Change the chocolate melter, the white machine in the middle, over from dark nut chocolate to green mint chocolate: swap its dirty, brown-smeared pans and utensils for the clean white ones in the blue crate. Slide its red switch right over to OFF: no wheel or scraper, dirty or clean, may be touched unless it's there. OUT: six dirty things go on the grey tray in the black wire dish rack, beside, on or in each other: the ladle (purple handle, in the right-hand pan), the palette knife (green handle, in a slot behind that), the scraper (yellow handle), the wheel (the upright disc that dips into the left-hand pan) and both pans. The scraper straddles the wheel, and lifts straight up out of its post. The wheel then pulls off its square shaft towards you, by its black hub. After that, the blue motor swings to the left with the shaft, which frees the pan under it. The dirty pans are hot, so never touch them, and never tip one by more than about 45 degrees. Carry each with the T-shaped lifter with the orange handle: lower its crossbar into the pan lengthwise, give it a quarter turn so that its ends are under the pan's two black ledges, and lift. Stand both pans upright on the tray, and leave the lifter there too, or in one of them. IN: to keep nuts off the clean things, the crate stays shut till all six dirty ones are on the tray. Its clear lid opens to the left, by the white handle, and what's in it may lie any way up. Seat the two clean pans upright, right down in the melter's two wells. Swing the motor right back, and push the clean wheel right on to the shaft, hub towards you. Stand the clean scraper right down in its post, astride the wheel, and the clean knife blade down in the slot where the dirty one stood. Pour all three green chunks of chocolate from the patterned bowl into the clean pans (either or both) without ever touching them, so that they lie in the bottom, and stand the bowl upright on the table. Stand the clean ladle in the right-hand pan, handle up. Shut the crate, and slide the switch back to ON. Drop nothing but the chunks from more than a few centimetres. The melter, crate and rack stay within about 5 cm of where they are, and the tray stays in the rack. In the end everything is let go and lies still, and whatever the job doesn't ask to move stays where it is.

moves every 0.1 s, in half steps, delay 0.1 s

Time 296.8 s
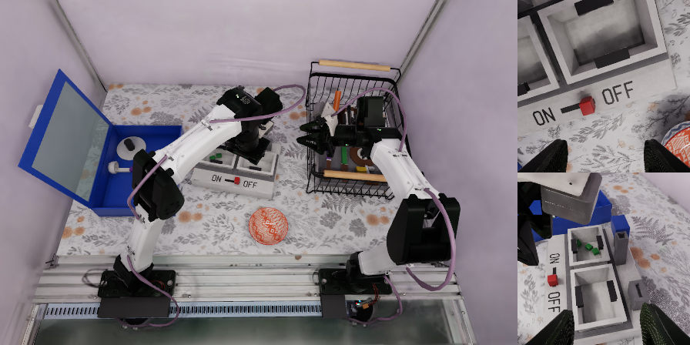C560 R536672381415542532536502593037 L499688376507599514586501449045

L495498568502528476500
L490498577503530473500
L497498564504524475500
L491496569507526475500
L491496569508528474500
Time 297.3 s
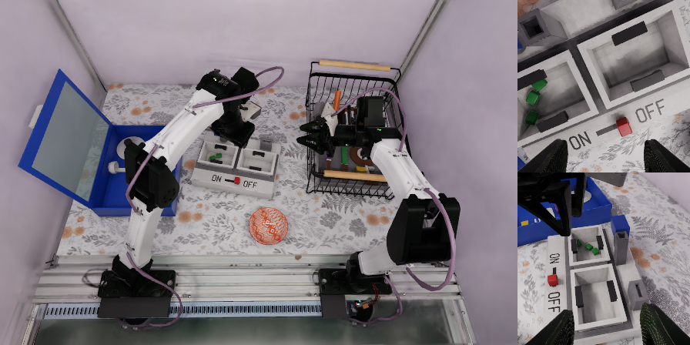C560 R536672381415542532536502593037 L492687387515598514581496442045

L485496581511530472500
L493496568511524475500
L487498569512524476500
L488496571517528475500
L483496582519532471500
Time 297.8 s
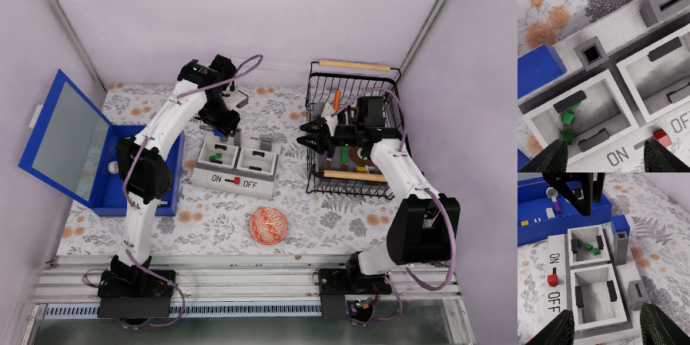C560 R536672381415542532536502593037 L485688397523596515575493434045

L491498569517526475500
L484498576519526476500
L486500575522528476500
L481498586525530474500
L488498571522526476500
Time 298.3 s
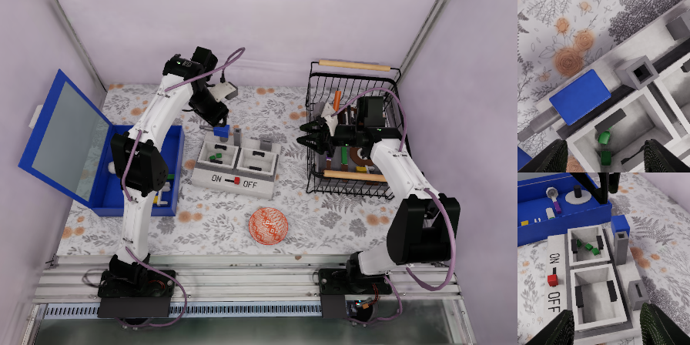C560 R536672381415542532536502593037 L476690410532593520567493426045

L484504576525524477500
L487508574526524478500
L490510577528524477500
L490514572525522479500
L496520562521520482500
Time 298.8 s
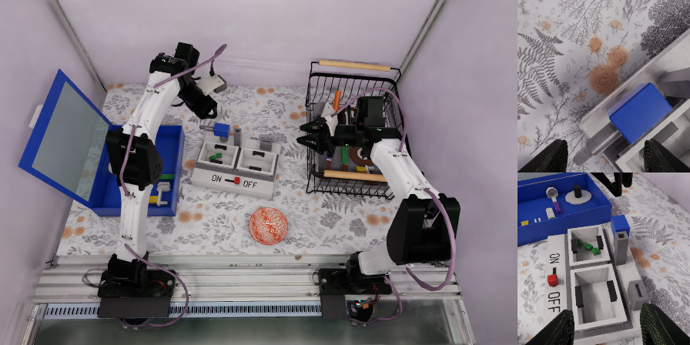C560 R536672381415542532536502593037 L470693419537590525562497421045

L506516552519520481500
L516510545519518481500
L520508540517516483500
L516504538515514484500
L513506535513514483500
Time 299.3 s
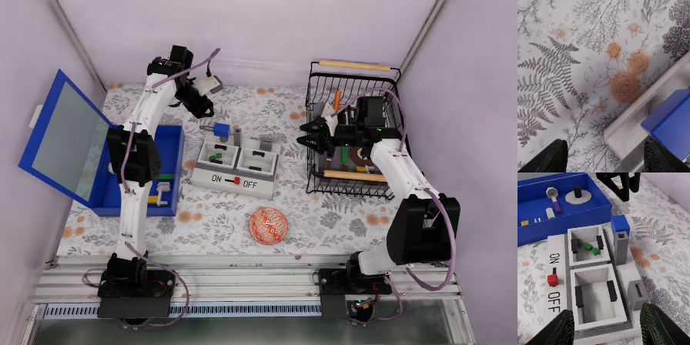C560 R536672381415542532536502593037 L468698425540588527558499418045

L511510532511512485500
L511508532511512485500
L511502532513512483500
L513496528513512483500
L513494525511510485500
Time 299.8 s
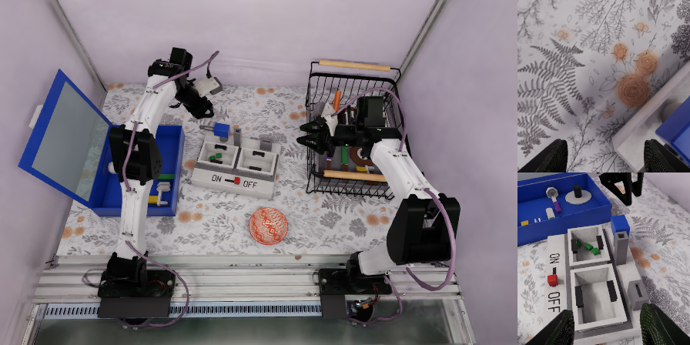C560 R536672381415542532536502593037 L468702427541587527556499417045

L514488522511510485500
L515486521511508485500
L515486521511508485500
L514488519509508486500
L512490516508508487500
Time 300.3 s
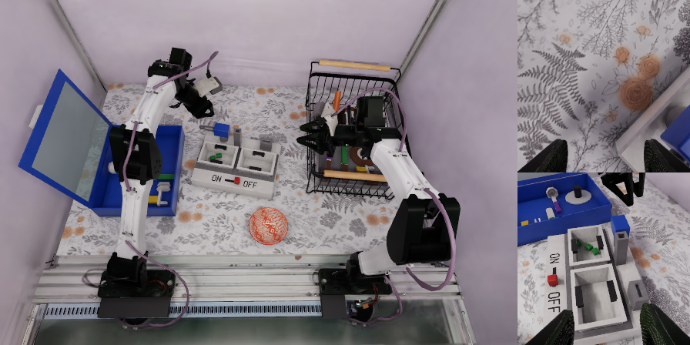C560 R536672381415542532536502593037 L468701428543586528555500416045

L510494510505506489500
L508496504504504492500
L507496500
L505498496
L501500492
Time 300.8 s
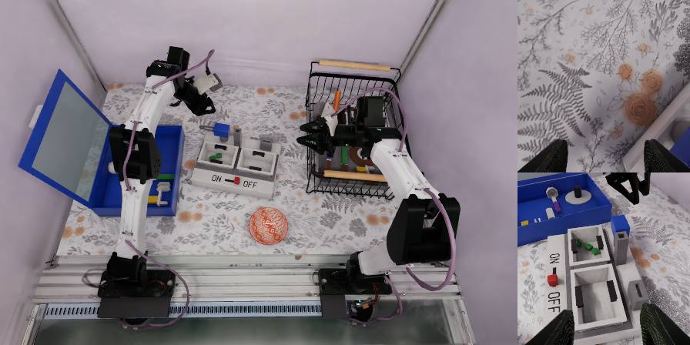C560 R536672381415542532536502593037 L470701430549582530553500415045

L498500491
L500494493
L499492496
L500488497
L500486497
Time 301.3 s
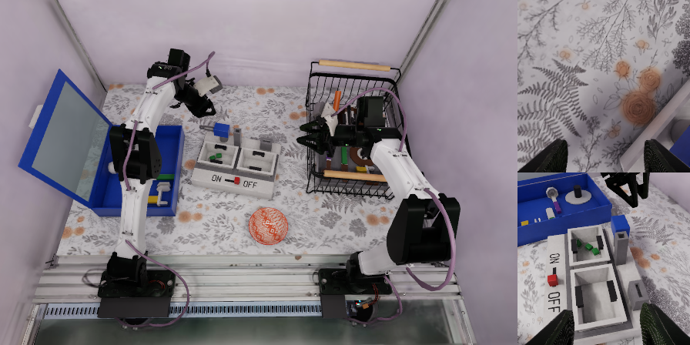C560 R536672381415542532536502593037 L469702430548583529553499415045

L500486497
L501508502
L502528506506500501500
L501550504503500500500
L501562504
L497534502509492498500
L492504496513486498500
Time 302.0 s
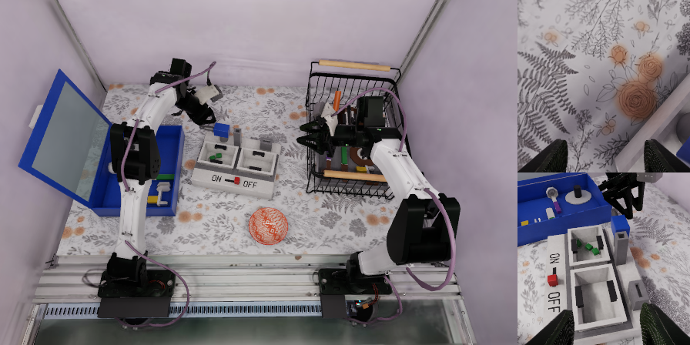C560 R536672381415542532536502593037 L469713427548584526553496415045

L487482482513472498500
L483486470507462500500
L480496463503452500500
L478504459500446503500
L484514455497444502500
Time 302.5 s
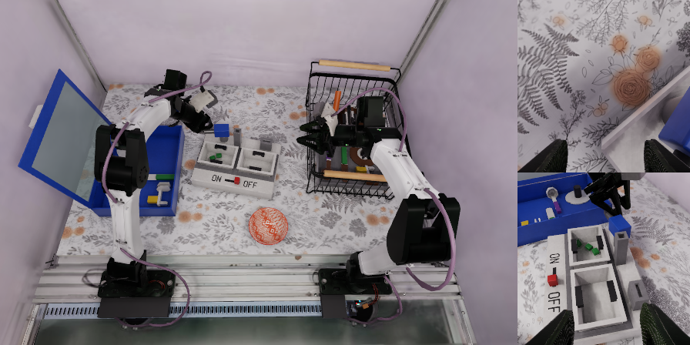C560 R536672381415542532536502593037 L465709420544581539568499426045

L492520449494444505500
L498520447492444503500
L502522452492446503500
L502522462492456503500
L505522469494464502500
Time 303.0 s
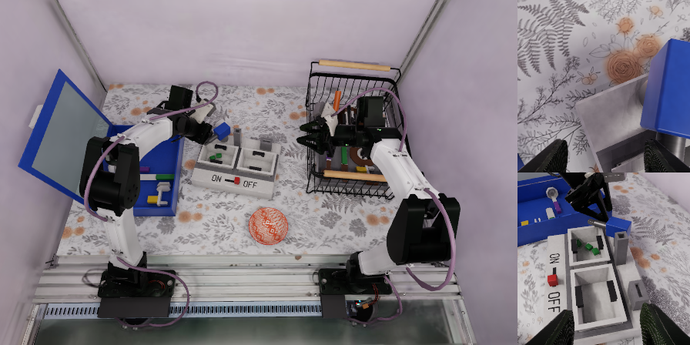C560 R536672381415542532536502593037 L466709409530581549585500448045

L507522475494470502500
L511522477494476502500
L513520478494482502500
L511520482494486502500
L513518483495488504500
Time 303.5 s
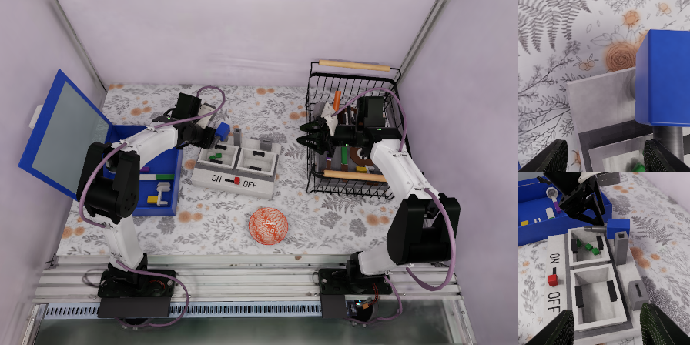C560 R536672381415542532536502593037 L467710406524582552591499459045

L516516488497490502500
L521512487497492502500
L517512490497494502500
L512512493
L509510496
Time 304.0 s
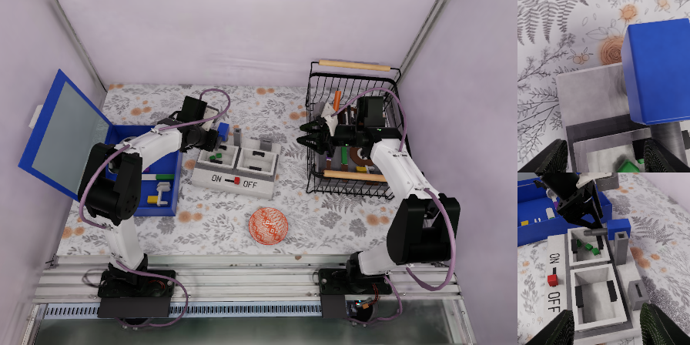C560 R536672381415542532536502593037 L469710404522582552593500462045

L509510496
L509510496
L509510496
L509510496
L508510497
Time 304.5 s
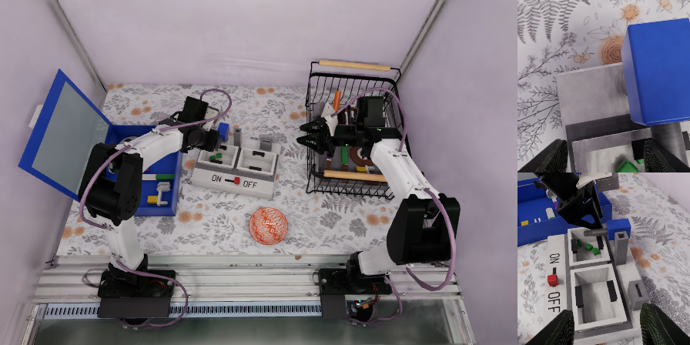C560 R536672381415542532536502593037 L469710404520583553593500463045

L505510496
L503510498
L503508498
L503508498
L503508498
L503508498
L503508498
L503508498
L503508498
L503508498
L502508499
L503508498
L503506498
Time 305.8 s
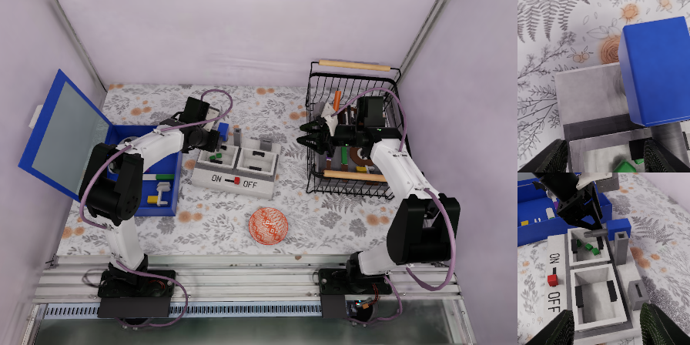C560 R536672381415542532536502593037 L469711404520583552593501464045

L504504499
L504500499
L504498499
L504498499
L490474497
L475450496496502501500
L465432476489514508500
L457412462486526515500
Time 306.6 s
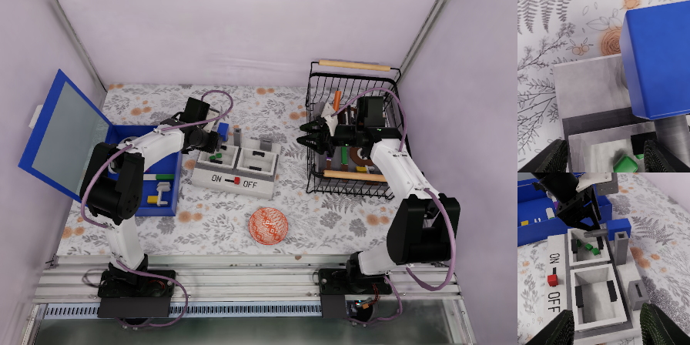C560 R536672381415542532536502593037 L469711402520586547593500462045

L440402469490534520500
L426398477493538525500
L403404497497536530500
L387416508497536537500
L381436513494536539500
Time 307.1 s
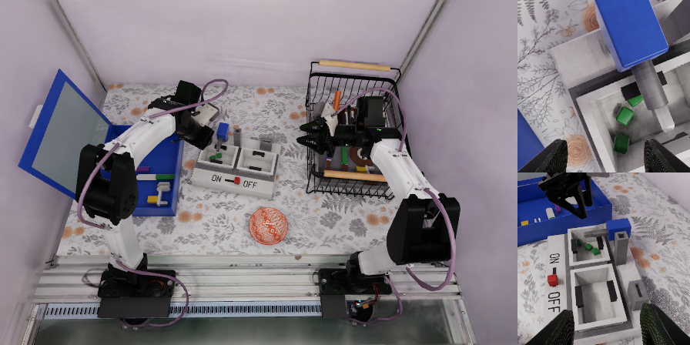C560 R536672381415542532536502593037 L463699398521592534580503441045

L377460516491538542500
L372490515485538543500
L367502511483538545500
L363502513483538545500
L359498514486538545500
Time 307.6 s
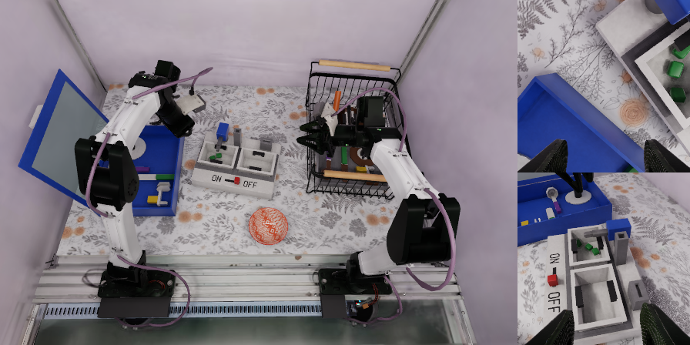C560 R536672381415542532536502593037 L447696404512597521560510421045

L356502514486538545500
L354506508486540545500
L381502500488528538500
L382504498487528537500
L378506500487530537500
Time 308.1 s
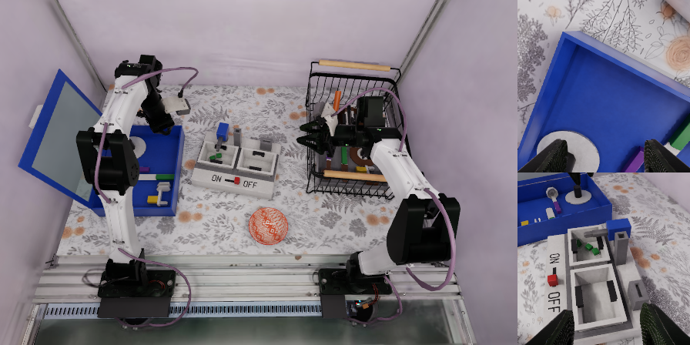C560 R536672381415542532536502593037 L433701406503599512542510410045

L391500503491524532500
L378510500486526535500
L376514494484528536500
L392504495488522534500
L391506491488522534500
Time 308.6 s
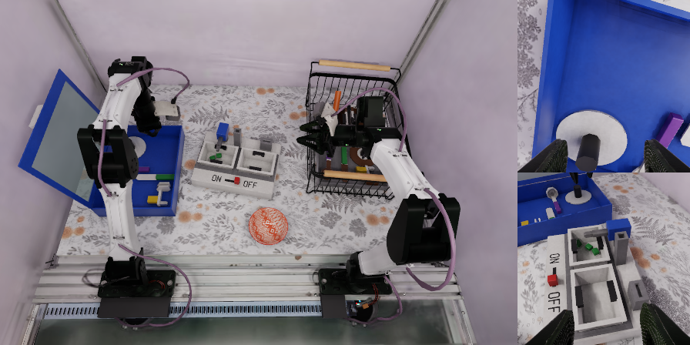C560 R536672381415542532536502593037 L422706408494600505523507403045

L396504490488520534500
L398502493489520533500
L405498493490516530500
L412498492491512529500
L417494492493510528500
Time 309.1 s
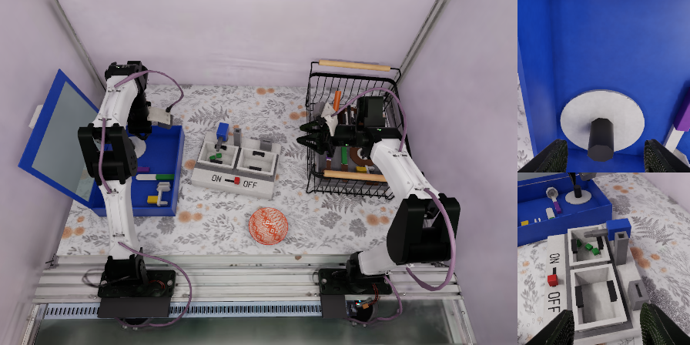C560 R536672381415542532536502593037 L414711408485599500509501400045

L422492492495506526500
L425494493496506525500
L425496493495504524500
L425498493495502524500
L424502491495502524500
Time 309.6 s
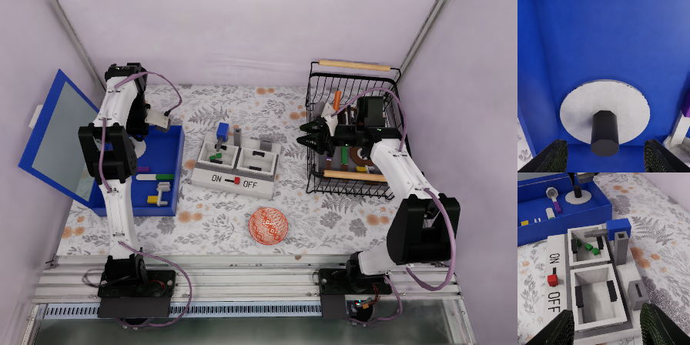C560 R536672381415542532536502593037 L412713407482598499503499400045

L427500492497500522500
L432492493498498521500
L437490489497496520500
L441490487496496518500
L441490487497496517500
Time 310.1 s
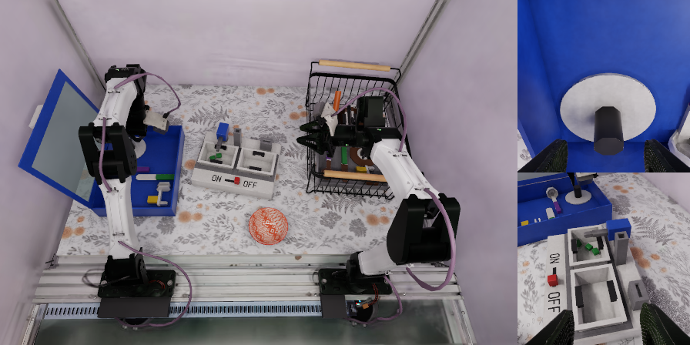C560 R536672381415542532536502593037 L410714408480598499501499400045

L441490487497496517500
L446490487497496517500
L461488491498496514500
L480488497500498510500
L497490500
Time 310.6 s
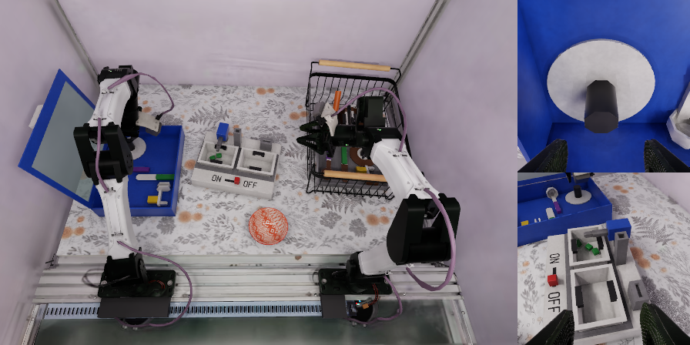C560 R536672381415542532536502593037 L402714406473596497503497400045

L504492502
L505492504
L507494502
L504494502
L504494502
L503494500
L503494500
L501494502
L501494502
L503494500
L501494502
L501494502
L501494502
L501494502
L495516506503506500500
L493534510506508501500
L492540509504510499500
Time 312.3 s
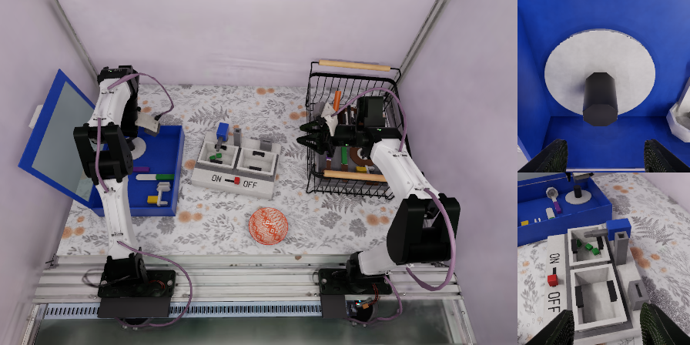C560 R536672381415542532536502593037 L402715406472596497503497400045

L492542509503510500500
L491536512503508500500
L488534507
L487532502
L487528499
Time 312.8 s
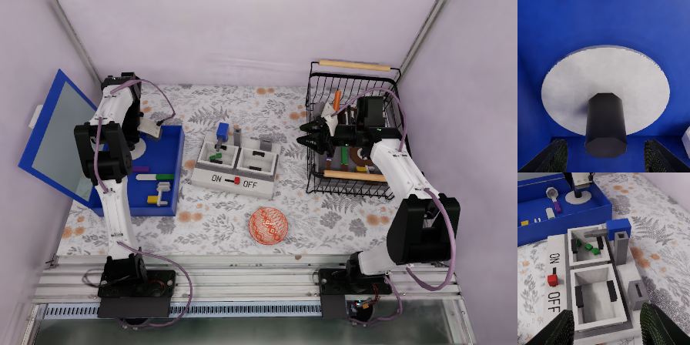C560 R536672381415542532536502593037 L401722407471596499499499400045

L486524498
L486526498
L486528495
L486528495
L486526495
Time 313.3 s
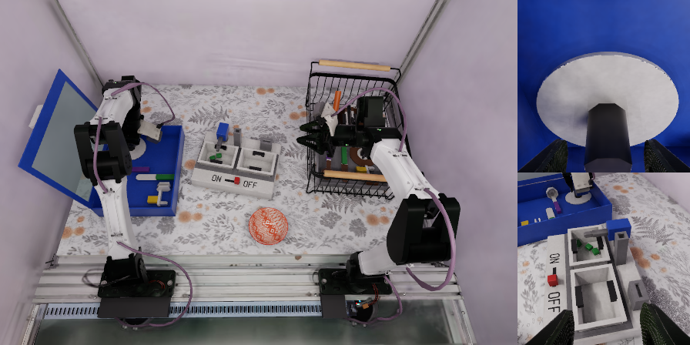C560 R536672381415542532536502593037 L401724407471596499499499400045

L488522497
L489516495
L491516494
L492516493
L491514492
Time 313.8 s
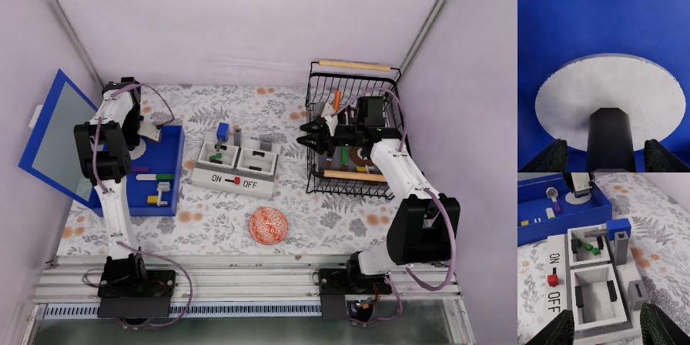C560 R536672381415542532536502593037 L400725407471596500499500400045

L492512493
L495510496
L499506498
L503506500
L504506499
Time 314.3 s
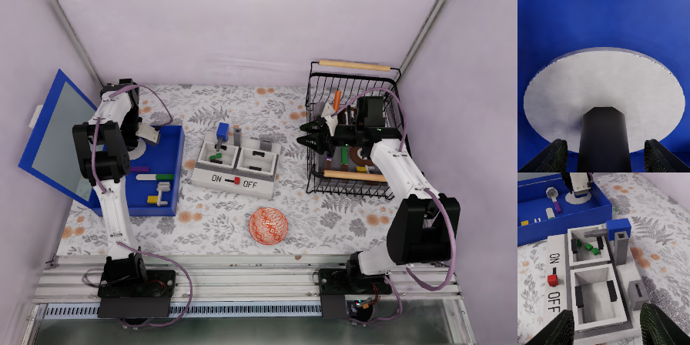C560 R536672381415542532536502593037 L399726407471596499499499400045

L503504500
L502504499
L502504499
L502504499
L502504499
L502504499
L502504499
L502504499
L502504499497500500470
L502504499497500500470
L502504499497500500479
L501504502500500500490
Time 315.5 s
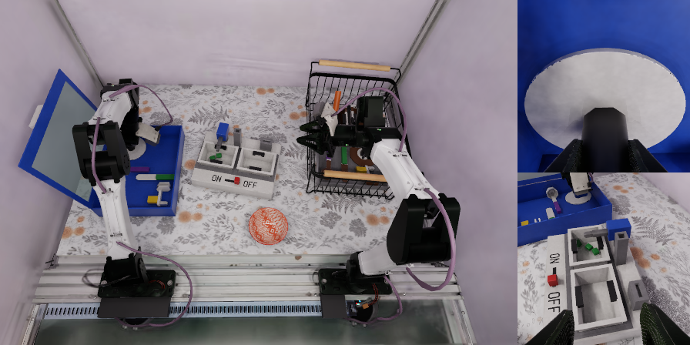C560 R536672381415542532536502593037 L399726407471596499498499400026

L501504502500500500490
L501504502500500500490
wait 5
L501470494497500500490
L502438486493500500490
L514412495498504491490
L527392503507508482490
L551394505516508471490
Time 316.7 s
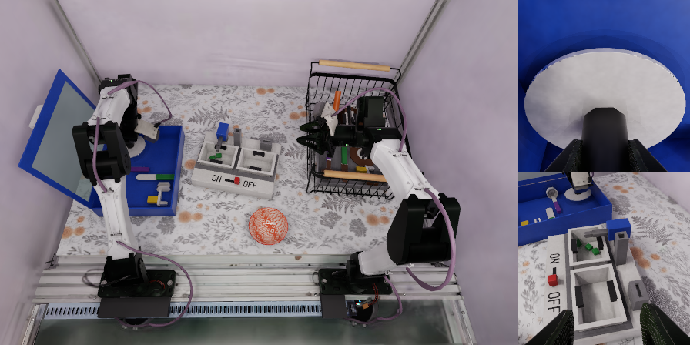C560 R536672381415542532536502593037 L400719408474597499498499400026

L572400500520508463490
L582400504529502459490
L584384513538494457490
L588382515542488456490
L590392518544482455490
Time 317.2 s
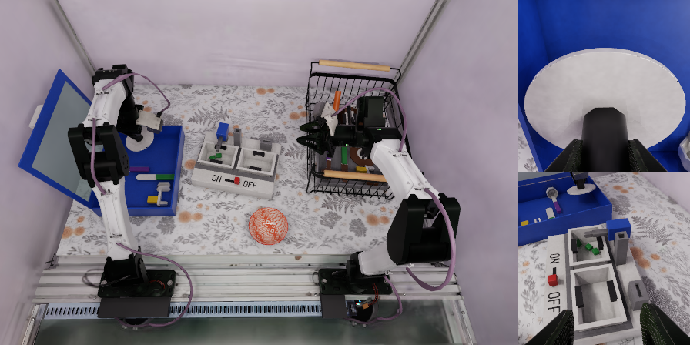C560 R536672381415542532536502593037 L411710408496600508499508400026

L590406518541478455490
L590412521540476450490
L590410521540476450490
L590406521541476448490
L590402518540476446490
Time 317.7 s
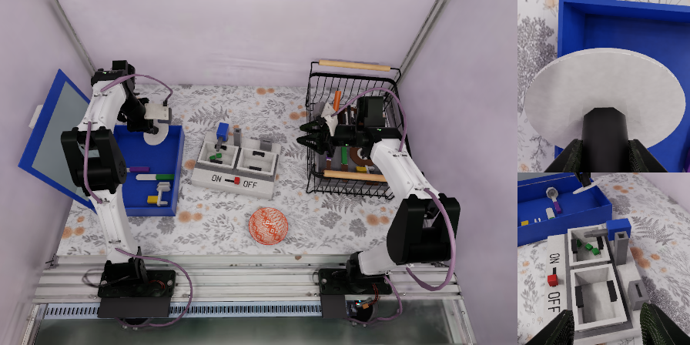C560 R536672381415542532536502593037 L427703409520595523517520404026

L592398517539478444490
L592398510537480443490
L591398505536480441490
L592398497534482438490
L591394495533484436490
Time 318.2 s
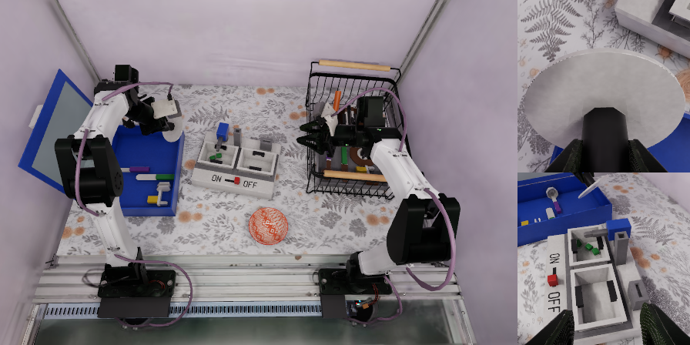C560 R536672381415542532536502593037 L439698407539585535535521409026

L592392490531488435490
L591392483529490434490
L590394471529494434490
L590394464526498434490
L586394454526502434490
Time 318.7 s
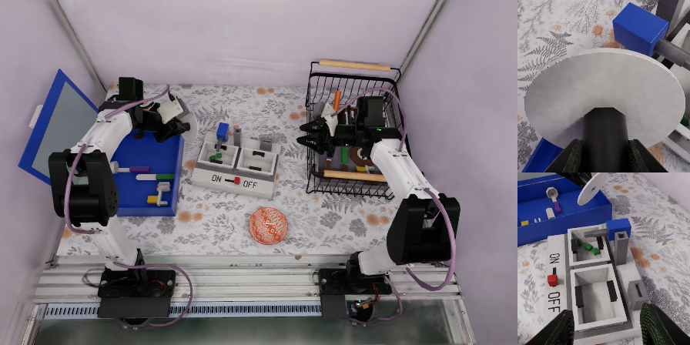C560 R536672381415542532536502593037 L453692401559568543549511414026

L584394448525504432490
L562404462525506447490
L558406455526508451490
L554408455528510454490
L550416446528510457490
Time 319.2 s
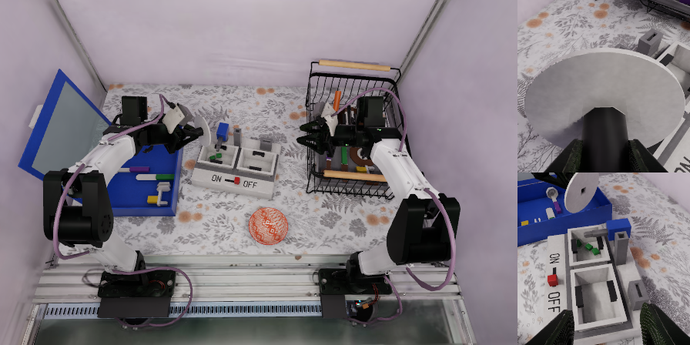C560 R536672381415542532536502593037 L463688392574549546553499415026

L545428447528510464490
L534434458527510473490
L526444464527508480490
L520450470525508484490
L519452471525506487490
